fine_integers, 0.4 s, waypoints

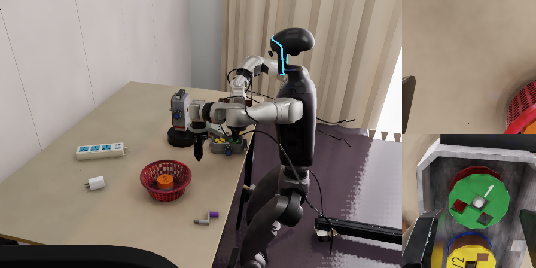R 208 7 63, 2 3 -100, -37 93 2, 47. L 277 204 97, -1 -1 -100, -30 96 0, 81. Camera -97 1120 756, 32 -80 -51, -93 -37 0
20794,724,6267,-5816,30608,339,4654,27697,20422,9732,4684,-30935,62,8139

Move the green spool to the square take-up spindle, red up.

20639,592,4689,-5788,30691,295,4644,27703,20435,9734,4685,-30943,62,8180
